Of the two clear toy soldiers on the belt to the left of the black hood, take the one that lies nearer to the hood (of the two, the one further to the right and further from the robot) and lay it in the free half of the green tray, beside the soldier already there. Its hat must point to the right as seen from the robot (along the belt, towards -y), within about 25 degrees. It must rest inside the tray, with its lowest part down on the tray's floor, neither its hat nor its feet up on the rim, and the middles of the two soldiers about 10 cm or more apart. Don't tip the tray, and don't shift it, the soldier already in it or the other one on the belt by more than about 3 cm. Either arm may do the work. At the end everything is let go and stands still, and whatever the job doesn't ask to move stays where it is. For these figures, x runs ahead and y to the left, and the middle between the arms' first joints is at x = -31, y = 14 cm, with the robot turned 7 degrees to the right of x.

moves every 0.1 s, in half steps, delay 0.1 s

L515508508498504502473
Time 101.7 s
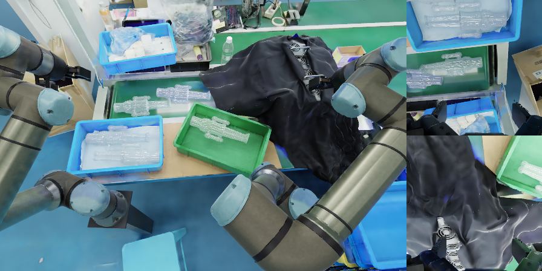C562 R613655382499589545400497504087 L392652389502587548400500504088

L532516517498506504473
L574540538493516511475
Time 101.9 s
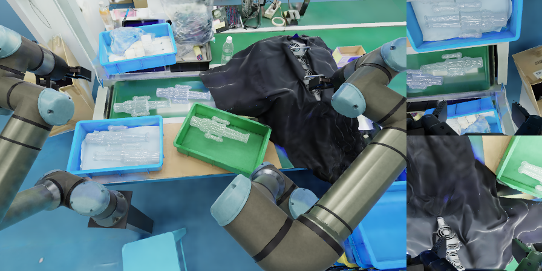C562 R613655382499589545400497504087 L393652390502588548400499505079

L604558553492522517490
L626570565488528521500
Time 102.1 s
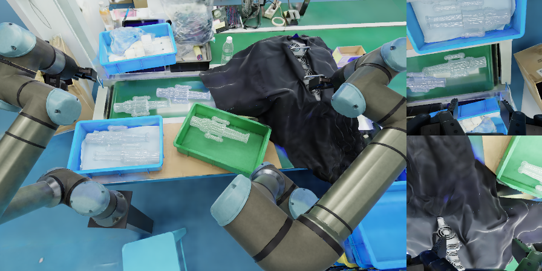C562 R613655382499589545400497504087 L400656394501589546401495511061

L623570563490528521500
L623570563488528519500
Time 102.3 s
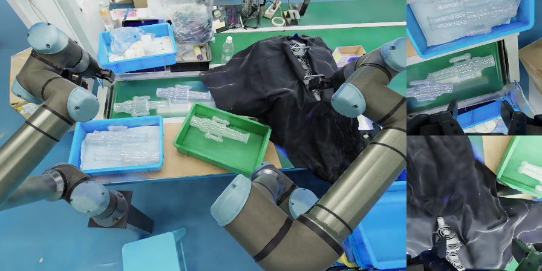C562 R613655382499589545400497504087 L412663400499590543403489520061

L625570563490530519500
L624570565488530521500
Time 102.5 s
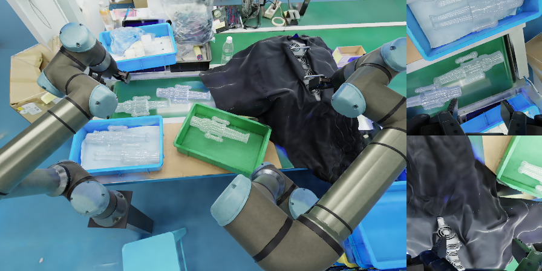C562 R613655382499589545400497504087 L423669405497592540406484529061

L624572565488532523500
L621574564489534525500
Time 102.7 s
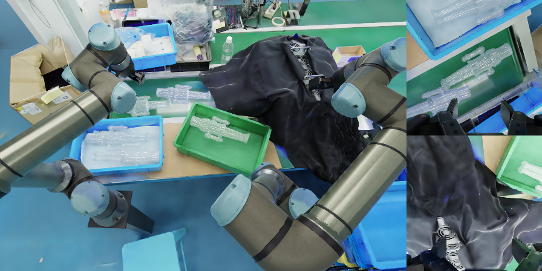C562 R613655382499589545400497504087 L434676411494593537410479539061

L621576562489534525500
L621576562487536526500
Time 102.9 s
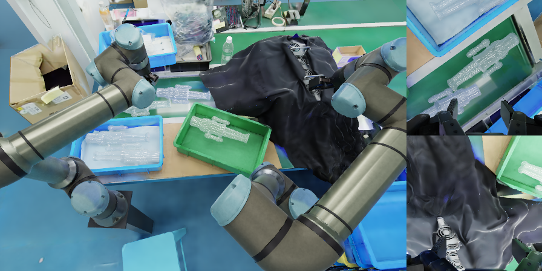C562 R613655382499589545400497504087 L446683417490594534417474549061

L621578564485538526500
L619582562483542528500
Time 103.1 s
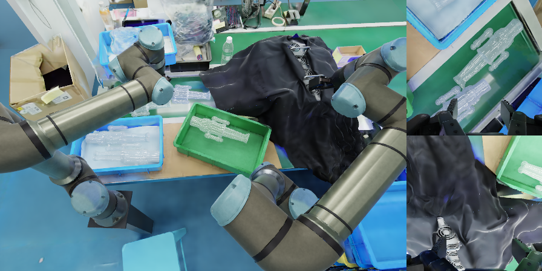C562 R613655382499589545400497504087 L457690423486594531426470560061

L617586560483542532500
L615588558483546534500
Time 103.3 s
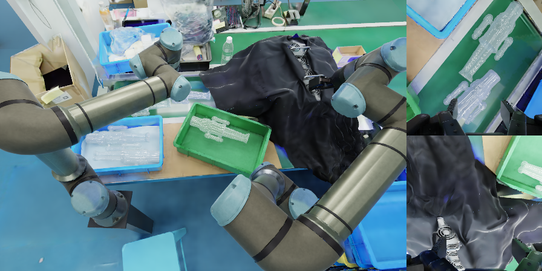C562 R613655382499589545400497504087 L468698429482594528438467571061

L613590559482548536500
L606596555478556539500
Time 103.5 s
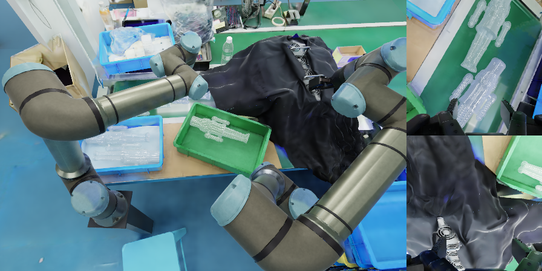C562 R613655382499589545400497504087 L478706434475593526453465581061

L602602554476560543500
L581594542478558541500
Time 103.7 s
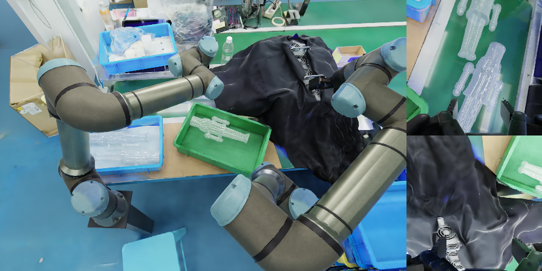C562 R613655382499589545400497504087 L488715439468592525472466590061

L564582533482552538500
L536554518487536526500
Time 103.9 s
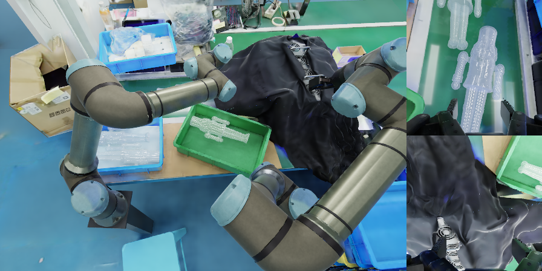C562 R613655382499589545400497504087 L496723443461589525494470595061

L523536512490524517500
L509514505495510507500
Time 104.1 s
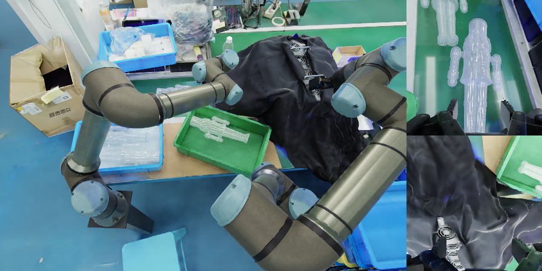C562 R613655382499589545400497504087 L499728445457586526507474596061

L506508503498504504500
L502500500
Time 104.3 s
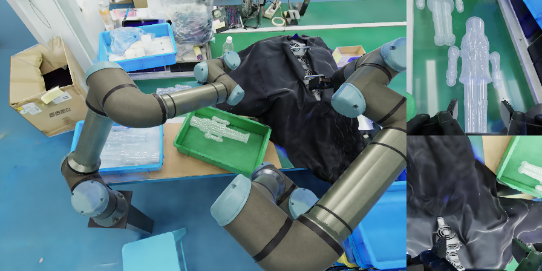C562 R613655382499589545400497504087 L499729445456586526510476597061

hold
hold
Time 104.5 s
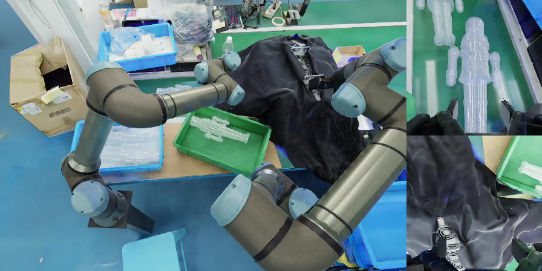C562 R613655382499589545400497504087 L500729445455586526510476597061

hold
L494512503
L486526505
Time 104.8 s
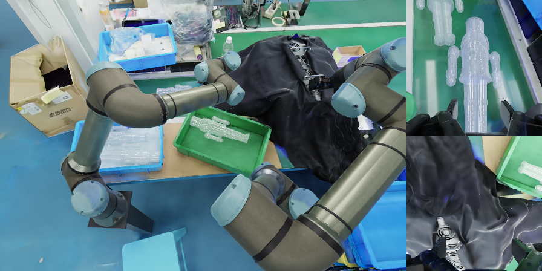C562 R613655382499589545400497504087 L500729445455586526510476597061

L471552511
L461570516
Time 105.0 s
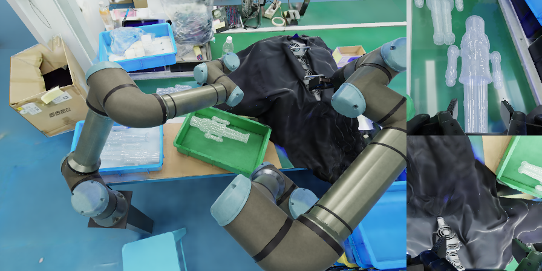C562 R613655382499589545400497504087 L498732446456586526510476596061

L456580521
L458578523
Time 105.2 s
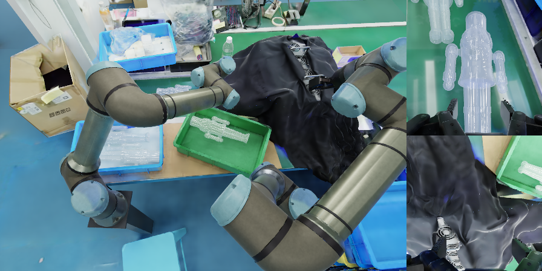C562 R613655382499589545400497504087 L495739447456586526510476596061

L464568520
L470556517
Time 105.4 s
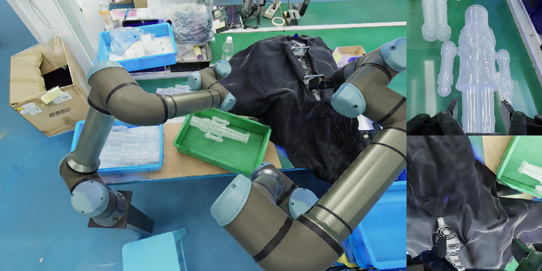C562 R613655382499589545400497504087 L491745449456586526510476596061

L481536510
L485524508
